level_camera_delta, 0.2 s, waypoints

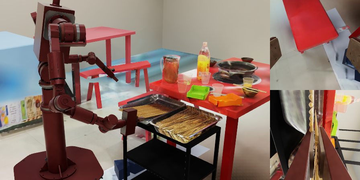R 39 779 1649, 70 15 70, 11 -99 11, 2. L -164 787 2434, 60 74 29, 39 4 -92, 74. Base. Camera 851, 0 34 94, 100 0 0

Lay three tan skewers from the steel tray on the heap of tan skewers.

R500497501500500500498 L500500500 B500500500
